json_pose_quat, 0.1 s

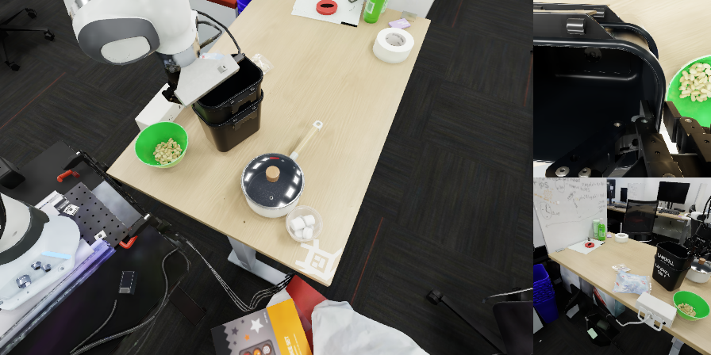R 476 -63 226, 11 15 -98, -98 16 -8, 17. Camera 210 -522 781, 34 29 -89, 64 -77 -1
{"arm": {"position": [0.476, -0.063, 0.226], "rotation": [0.092, -0.647, 0.757, 0.024], "gripper": 0.017}}

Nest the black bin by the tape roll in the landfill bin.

{"arm": {"position": [0.477, -0.064, 0.226], "rotation": [0.091, -0.646, 0.757, 0.023], "gripper": 0.023}}
